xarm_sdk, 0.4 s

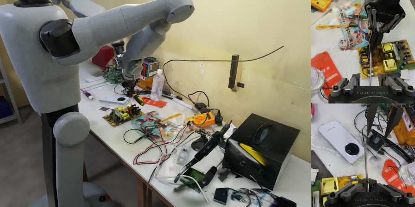R 380 37 128, 32 52 -79, 95 -19 26, 5. L 402 113 181, -8 -48 -88, -99 15 0, 35. Camera -217 -922 684, 54 68 -49, 78 -62 0
right.set_servo_cartesian([380.1, 36.9, 128.2, 161.9, -33.7, 89.2])
right.set_gripper_position(40)
left.set_servo_cartesian([402.3, 112.8, 181.1, 179.7, -28.8, -98.6])
left.set_gripper_position(292)

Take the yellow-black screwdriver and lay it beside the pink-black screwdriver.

right.set_servo_cartesian([380.4, 38.9, 128.3, 162.0, -33.8, 89.2])
right.set_gripper_position(0)
left.set_servo_cartesian([394.4, 108.2, 175.7, 179.7, -28.9, -100.1])
left.set_gripper_position(252)
